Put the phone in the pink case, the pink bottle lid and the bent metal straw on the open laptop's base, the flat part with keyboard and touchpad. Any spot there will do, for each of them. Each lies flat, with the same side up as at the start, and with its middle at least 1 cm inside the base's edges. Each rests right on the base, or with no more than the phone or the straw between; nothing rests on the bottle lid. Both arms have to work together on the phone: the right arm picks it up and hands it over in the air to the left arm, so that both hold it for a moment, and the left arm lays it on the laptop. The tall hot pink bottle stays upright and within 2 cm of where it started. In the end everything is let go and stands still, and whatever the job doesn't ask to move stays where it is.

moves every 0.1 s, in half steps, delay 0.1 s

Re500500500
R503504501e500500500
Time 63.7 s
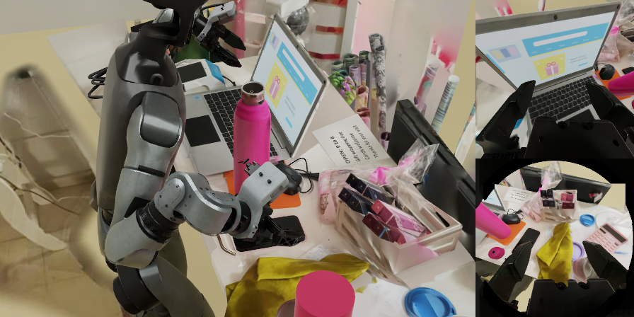C540 R521684424565559548558503419082e459681409 L504689562580558486487493401082e445687550

R507508503497500499500e500500500
R512512507494498499500e503500501
R515516512494496499500e504502499
R517518515493496497500e504502499
R519522518493496497500e504502499
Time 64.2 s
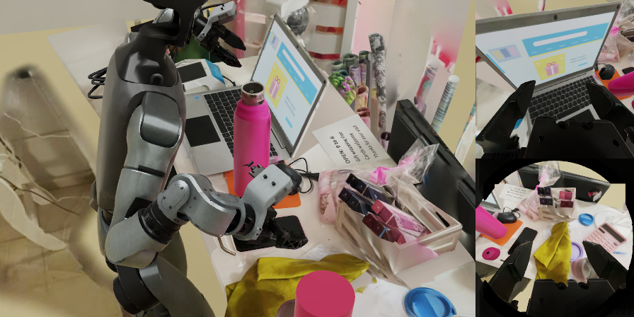C540 R523687424566560546557500418082e460681409 L504689562580558486487493401082e445687550

R523524523493494497500e506502501
R525526527492494496500e507502500
R526526531492494496500e507502500
R526526535493494493500e507502500
R526528543493494493500e507502500
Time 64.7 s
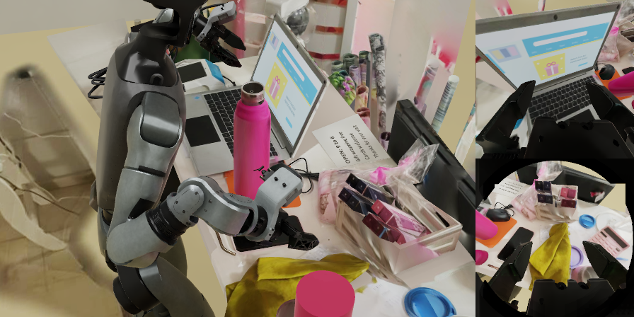C540 R528693428566561543558494419082e460682410 L504689562580558486487493401082e445687550

R527526547493494490500e506502501
R523526549496494491500e506502501
R521524553499496488500e506504501
R519522557502498489500e507504503
R516522559503498491500e507504503
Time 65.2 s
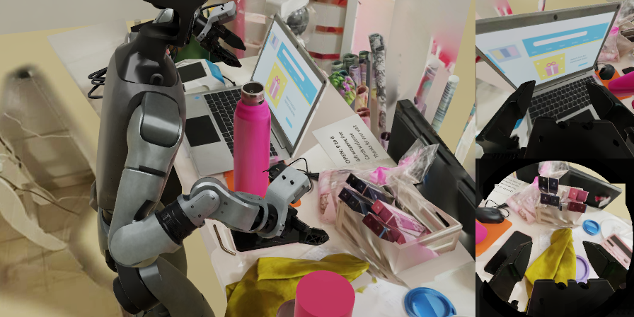C540 R533700437570559541558487420082e461683410 L504689562580558486487493401082e445687550

R511520563505500489500e507504503
R505520562506502491500e504504502
R500518560509504492500e504504502
R493516562510504493500e504504502
R490514560511506495500e504504502
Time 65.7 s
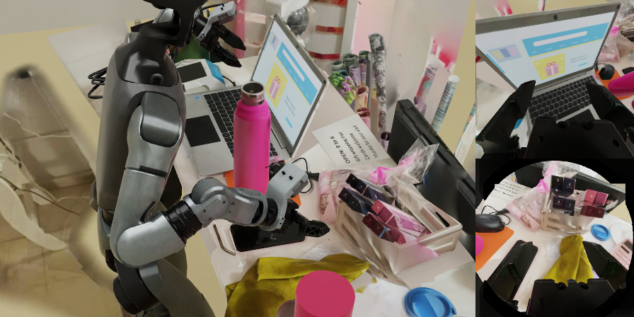C540 R535706448574554540554486417082e462684411 L504689562580558486487493401082e445687550

R486516555513510498500e505504504
R480516549513512501500e502504503
R477516544511512502500e502504503
R472518541511514505500e502502503
R468516536512514507500e501502502
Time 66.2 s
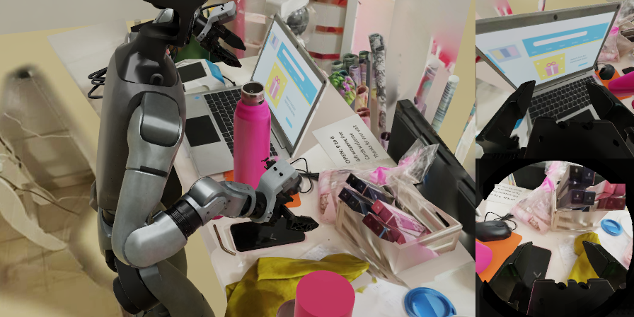C540 R532711456578552534545491411082e463685412 L504689562580558486487493401082e445687550

R463518532510514508500e501502502
R462518526507516510500e501502502
R460520522506516513500e502502503
R459518518506514513500e501502502
R460516515504512514500e499502503
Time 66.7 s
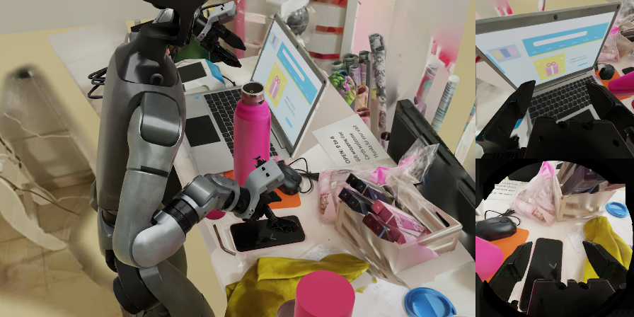C540 R526716460579555526534496406082e463686412 L504689562580558486487493401082e445687550

R460516512503512515500e499502503
R461514510502512513500e501502502
R463510510503510512500e499502503
R468508510504508509500e498502501
R472506509503506508500e500502500
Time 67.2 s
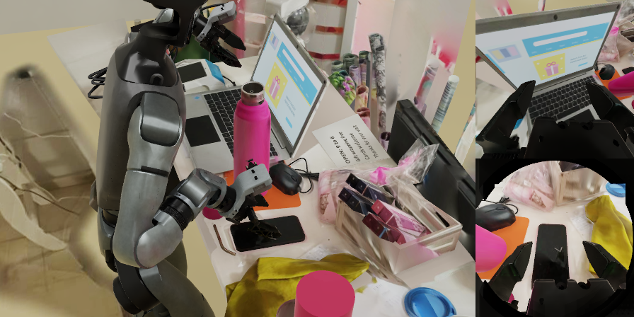C540 R518720460576563516523497403082e463686413 L504689562580558486487493401082e445687550

R477504508503504508500e501502502
R483502507502502506500e500500500
R490498507e500500500
R494496509
R495494511
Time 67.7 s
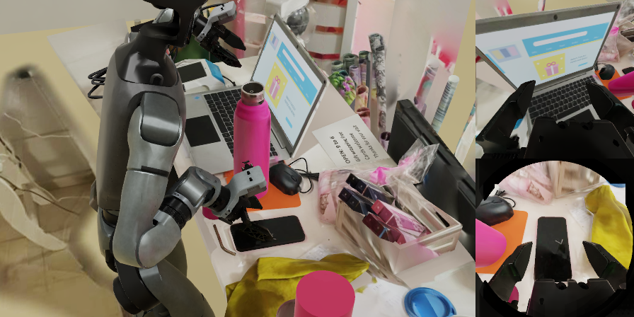C540 R515722460574566512519497402082e463686413 L504689562580558486487493401082e445687550

R495494511
R495494511
R497496509
R499498506
hold
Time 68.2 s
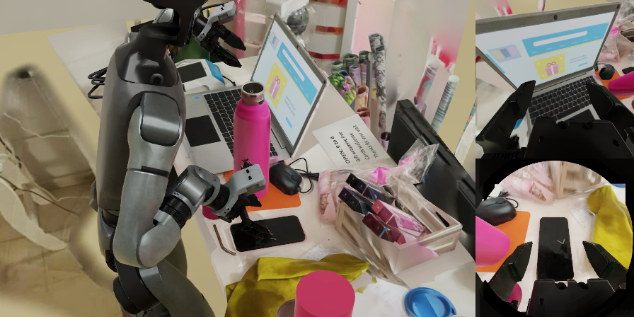C540 R515721461574566514520498402082e463686413 L504689562580558486487493401082e445687550

hold
hold
R502514503
R503528505
R507542503
R508544502
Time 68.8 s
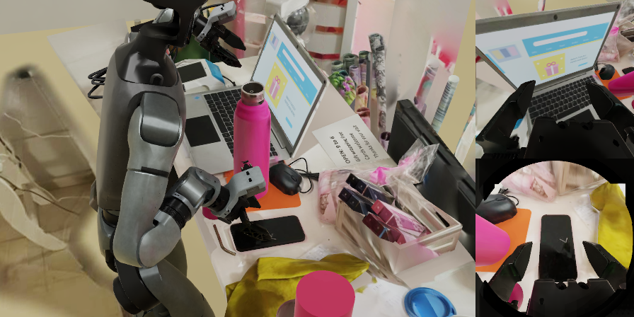C540 R514723462573567515520500402082e463687414 L504689562580558486487493401082e445687550

R508538502
R506530498
R503518498
R503512498
R503506498
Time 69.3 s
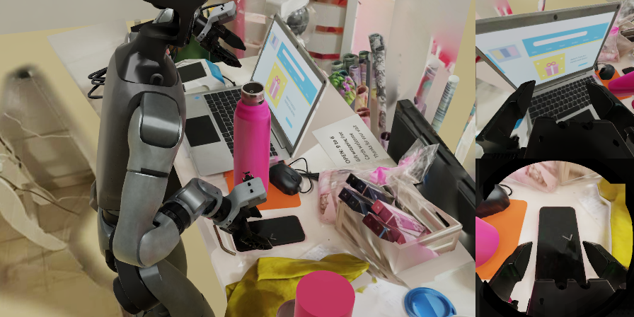C540 R515731462573567514520499402082e462689416 L504689562580558486487493401082e445687550

R502506496
R501504497
R499504496
R499504496
R499504496497498499460
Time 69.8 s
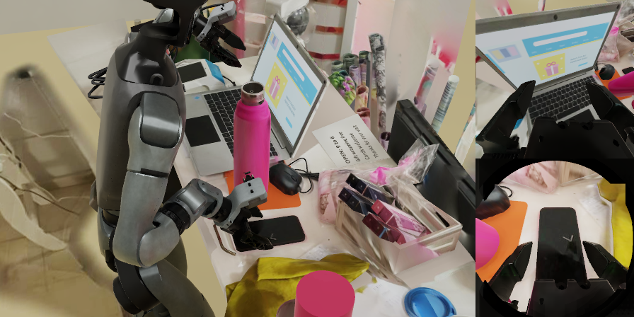C540 R516731463574566515519500402082e462689416 L504689562580558486487493401082e445687550

R499504496497500499460
R498504497498500501460
R499504496498500501460
R499504498498500501460
R501504497
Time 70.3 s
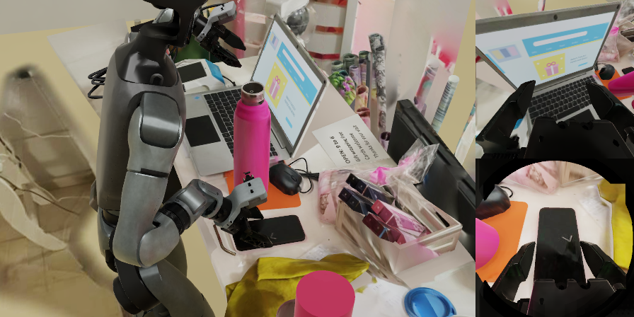C540 R516731463574566515520500402073e462688416 L504689562580558486487493401082e445687550

R499504496
R498504497
R498504497
R498504497
R499504498
R499504498
R498504497
R495496496498496501490
R492486496498492501490
R485476496500480500490
R481468496504472499490
R475464495506460498490
R469464497508452497490 Le488490503
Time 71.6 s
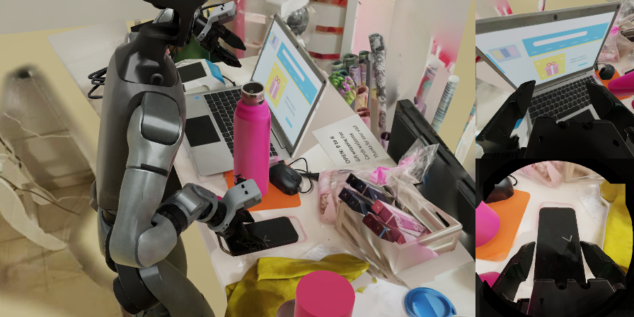C540 R511730460569569522534496406073e462682410 L504689562580558486487493401082e444687550

R466462499509446499490 Le486490504
R466462503511444498490 L501496497
R466458511511442498490 L497506485502512499500
R465458516512442499490 L491518472504522502500
R465458523513440501490 L482534447506538506500
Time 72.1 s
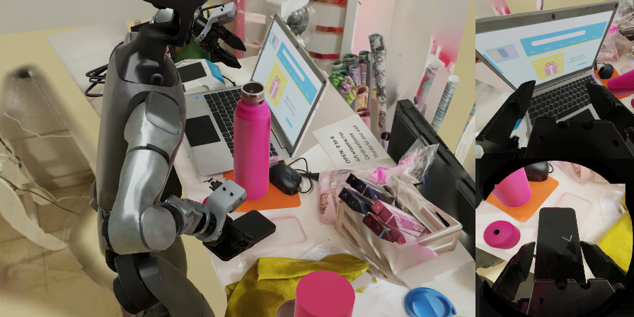C540 R502726457553571546566499425073e465664401 L504689561580558485486493401082e443687551

R465460526513440501490 L478542428507548507500
R463464532513440501490 L471548414508558504500e440490475
R461470531511440502490 L468548409507562503500e438482476
R462476540513440501490 L463542402503564498500
R464480546514440500490 L462536400501562494500
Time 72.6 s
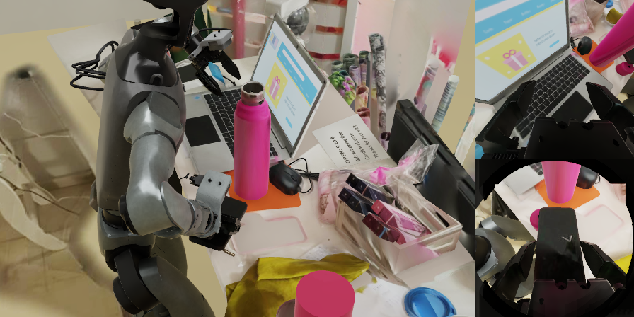C540 R491720461519570569594507466073e473653400 L496701545564565459449495414082e431686545

R466486561515442497490 L455534400501562494500
R463494571513444498490 L449534402501562494500e457468486
R465494591514448496490 L443530404498560494500e457460490
R460500599512452497490 L440524403494560492500
R462504591509462496490 L447514413491550489500
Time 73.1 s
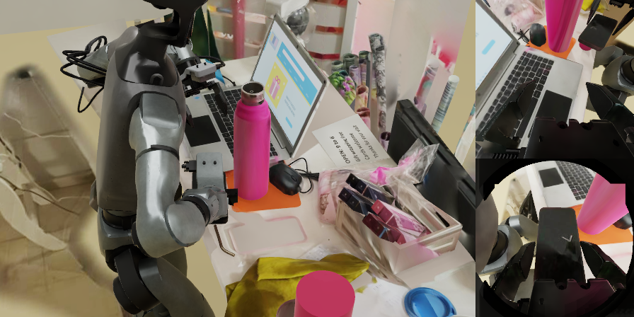C540 R486718478491561579600505508073e476667403 L484709525538566435415496447082e422681541

R461508579505472497490 L449512424493544490500
R469506554502482496490 L461504442493530493500e484464508
R478502539502488496490 L473500456493522493500e489458519
R488500518502492499490 L489494473491508494500
R494494513 L504490481489498495500
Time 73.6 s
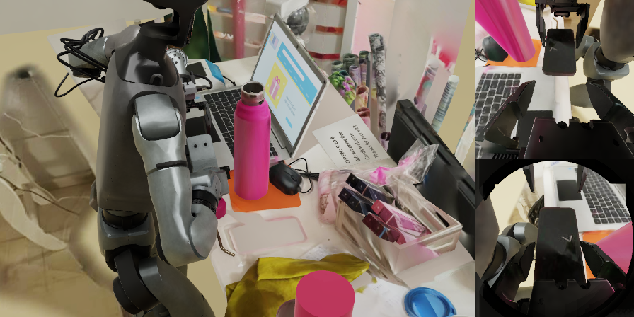C540 R480719492479559578597502525073e482682412 L474713513518565426403499475082e419676541

R500492507 L506490491491494497500
R498488508 L504490492490494499500
R500488507 L504490492492492498500
R498486508506498498490 L506490491492492498500
R498488508 L506492494494494499500
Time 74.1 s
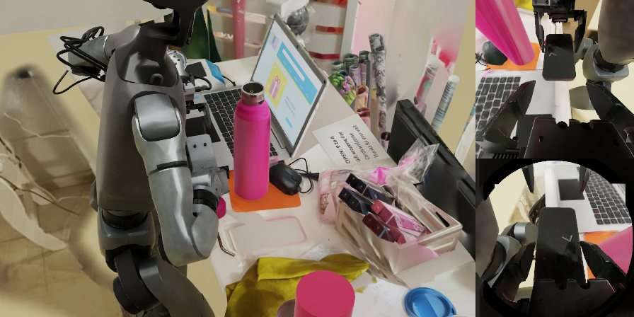C540 R480720492478559578597502526073e482683413 L474713512519563425403499475082e419675541

R500490507 L504494495
R501494504 L501496497
hold
hold
hold
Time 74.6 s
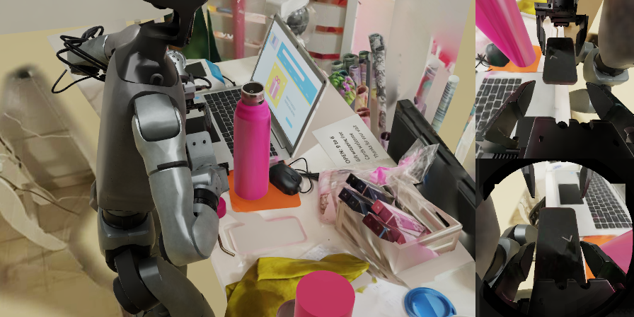C540 R480719493478558579596501527073e483683413 L474712511521561424404499473082e418675541

hold
L503506486
L504514471
L507522457
L507526452
L505526461
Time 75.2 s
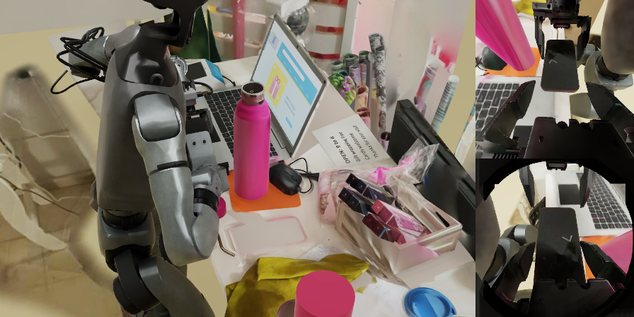C540 R480719493478558579596501527073e483683413 L476714506521561424404499473082e419676541

L502524470
L501518480
L501514487e506502506
L500508493e504500507
L498506497
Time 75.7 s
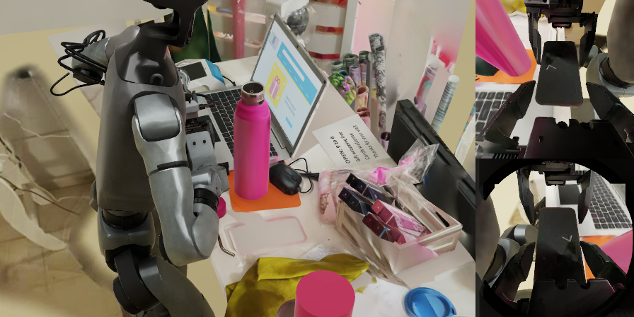C540 R480719493478558579596501527073e483683413 L477717501521561424404499473082e421679540

hold
hold
hold
L499502498500502500460
L502500499500500500460
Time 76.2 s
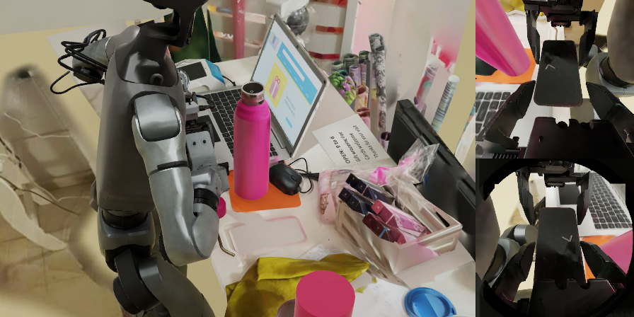C540 R480719493478558579596501527073e483683413 L477718501521561424404499472077e421679541

L496500498498502501460
L496500498498502501460
L496500498498502501460
hold
hold
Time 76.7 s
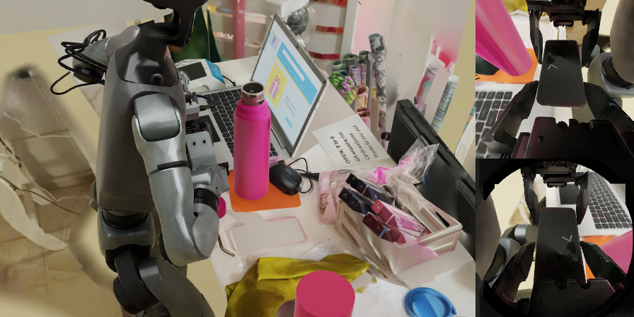C540 R479719493477558578596501527073e483683413 L477718501522561424404500472072e421679541

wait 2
R500500500500500500514
R500500500500500500510
R500500500500500500508
L504500502
L506498501
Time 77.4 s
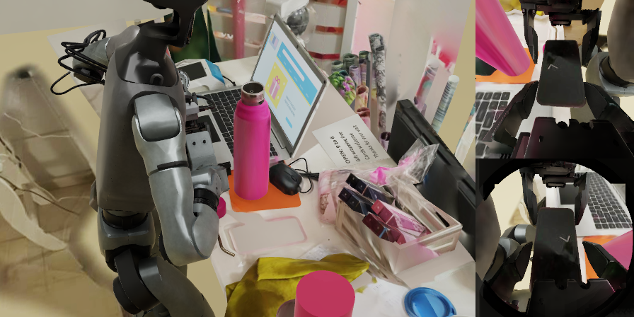C540 R479719493477558579596501527081e483683413 L476718501520561424404499473072e421679541

L504498499
R504496488 L503498501
R506492477 L504498499
R510494457499498506500 L500498514
R513496448500498507500 L495498532
R522506432499496510500 L496504563497492499490
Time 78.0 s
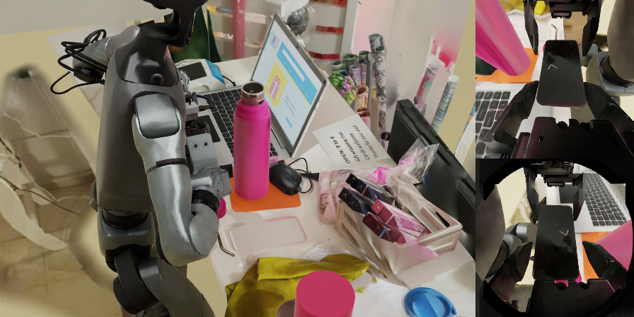C540 R480717490477557579596501527081e482680410 L476718501520561424404499473072e421679541

R529510425503496508500 L501506584496488501490
R540514416504498507500 L511508606492480498490
R546512414509500506500 L515508620490474499490
R551510411511504502500 L521508633491466497490
R553510407513508498500 L520506638492462496490
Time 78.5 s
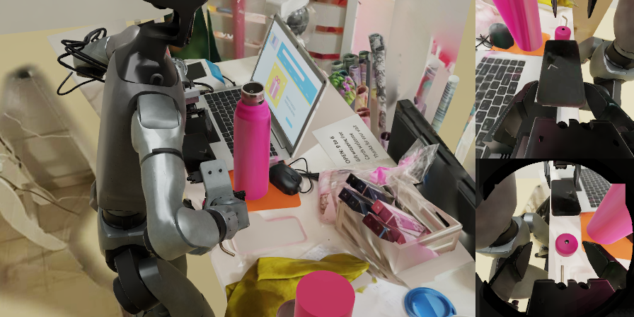C540 R485719474470553579595507531081e479668403 L476720518526558423406496466072e421677542

R547508413511510495500 L519504639494458494490e529498529
R544506422508512494500 L515504637496456493490e531496532
R533504442504510495500 L512502622500458493490
R525504454501510494500 L511504606499460491490
R515504473498506497500 L505506579501472494490
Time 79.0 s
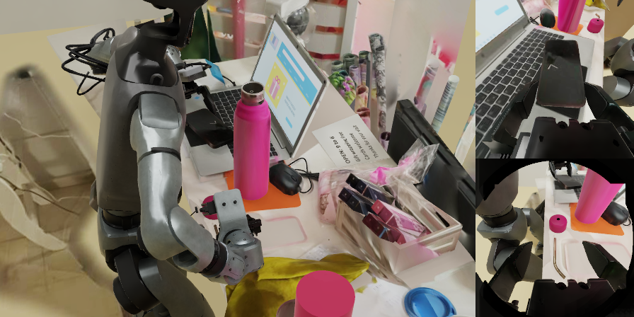C540 R493719458475545586596501527081e477667402 L479722547549553431420496440072e428679548

R512506482 L503508563504478495490
R509506489 L498510537503486498490e514494514
R509506489496504501500 L502510525503490498490e513492516
R508506490496504501500 L502510513502494499490
R508506490496504501500 L505506511501494497490
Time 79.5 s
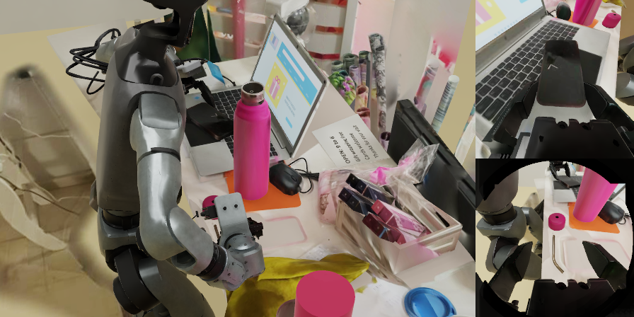C540 R494719456476545586597500526081e477667402 L479725555556553436426497433072e432680550

R506504491 L503500512501494497490
R503504493 L503498512501494497490
R501504494 L505498511502494499514
R499502496 L504498509502496499511
L504496509502496499509
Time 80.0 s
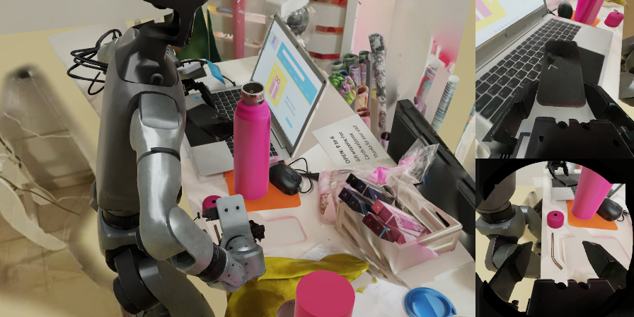C540 R495720455478546586597501525081e477667402 L479726556557553437427497432076e433681550

L503498508
L501498509
L499500506
hold
hold
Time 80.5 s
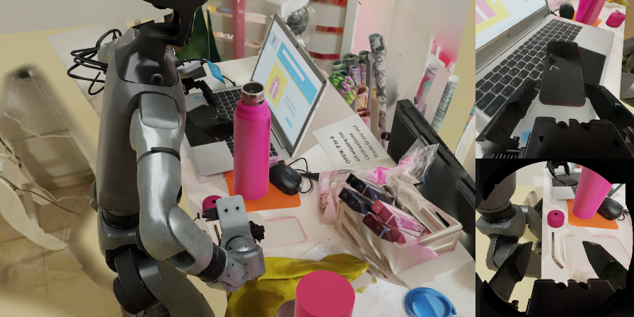C540 R495720455478546586597501525081e477667402 L480726557558553438427498431081e433680550

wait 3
L501490494
L501480490499502498500
L504474463498506497500
L511476445496508493500
L514486409496514493500
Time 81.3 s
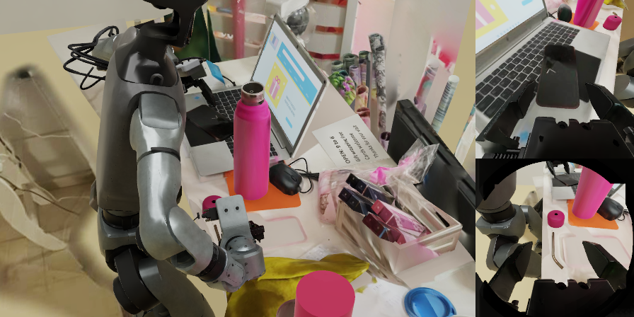C540 R495720455478546586597501525081e477667402 L479723554557553437427497432081e429678550

L517496390494516492500e473480489
L510506368494516494500e472486483
L507508360494516494500
L508506357497514495500
L505504357498514497500
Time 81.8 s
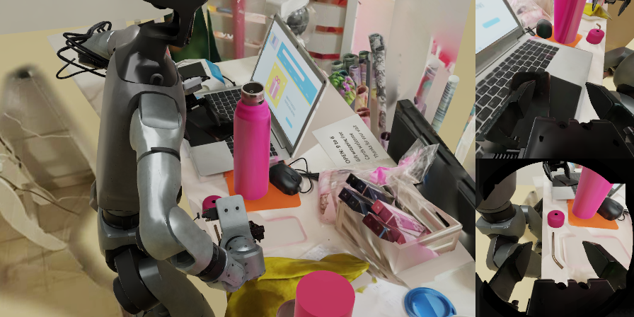C540 R495720455478546586597501525081e477667402 L482722533554548431422498437081e423674547

L504502355499512498493
L504500355499510498493
L504494355497508499492e488536457
L508486357496506498495e494546451
L510482371494506499495
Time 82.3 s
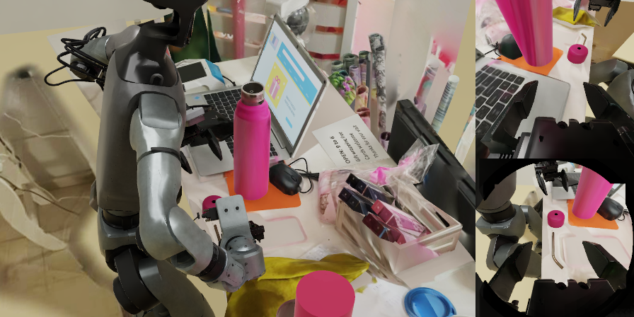C540 R495720455478546586597501525081e477667402 L484723504550547428418499442074e420678541

L507480385494506499500
L503480411494504499500
L500480432493504497500
L499484460496504498500
L498486475496504498500
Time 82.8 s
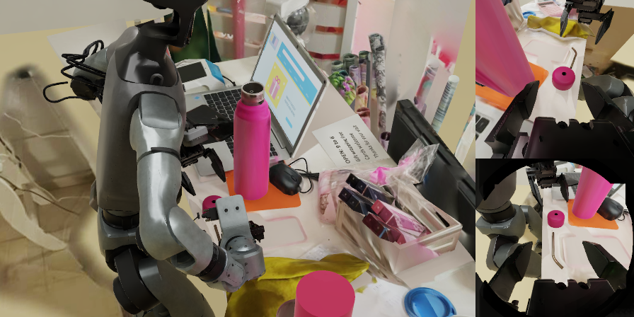C540 R495720455478546586597501525081e477667402 L487721484549546426417499444069e421686533

L499488484
L499486484495502496500
L499486484495502496500
L499486484495502496500
L499488488
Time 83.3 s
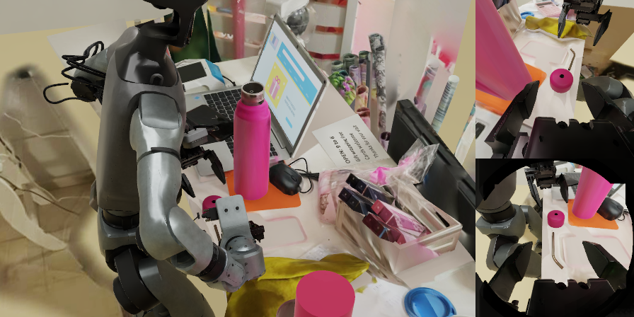C540 R495720455478546586597501525081e477667402 L486721482549546426417499445069e422687533

L498492494
L499496496
hold
hold
hold
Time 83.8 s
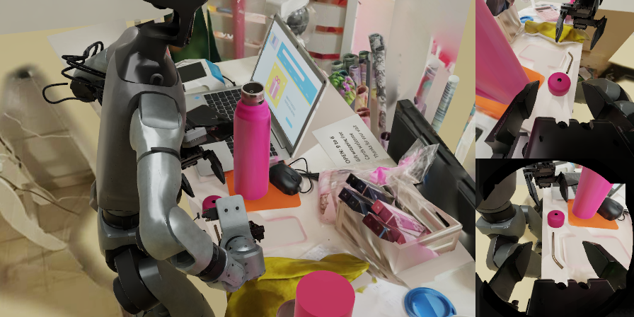C540 R495720455478546586597501525081e477667402 L486719481549544425416499445069e422687532

hold
L506508494
L510516486
L512532478
L511542473
L509542474
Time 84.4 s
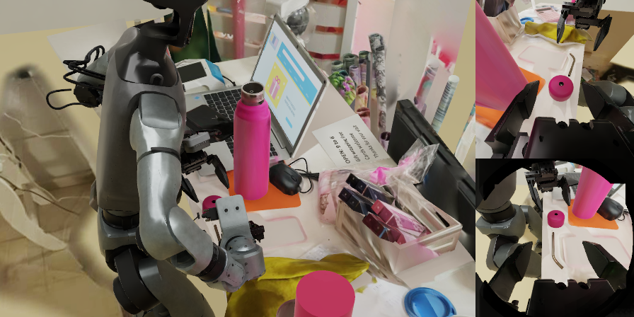C540 R495720455478546586597501525081e477667402 L489722478550543425417500445069e424690530

L507538478
L502530484
L502522489
L498512494499500503494
L498506497499500503494
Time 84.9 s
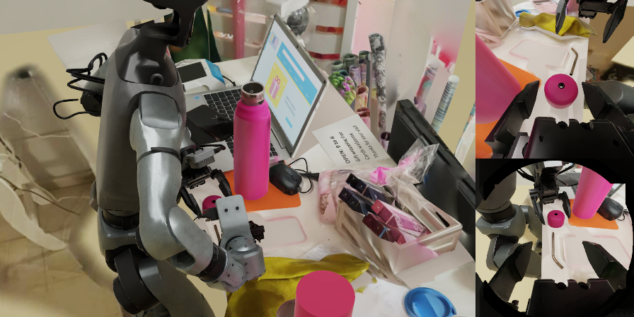C540 R495720455478546586597501525081e477667402 L491728475549544425416500445068e427693528

L499504498
L497504499
L497504499
L497504499
L497502499500500500460
L497502499500500500460
